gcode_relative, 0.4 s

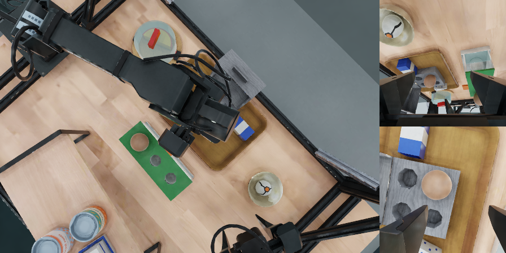R -161 15 132, -7 24 -97, 98 20 -2, 57. L -66 260 164, -16 -47 -87, 95 -31 0, 79. Camera -113 39 732, -4 -5 -100, -73 69 0

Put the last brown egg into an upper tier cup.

T1 G91 G1 X-24.8 Y11.4 Z-28.1 A1.6 B-0.5 C14.3 S57.1
T2 G91 G1 X0.0 Y0.0 Z0.0 A0.0 B0.0 C0.0 S79.6
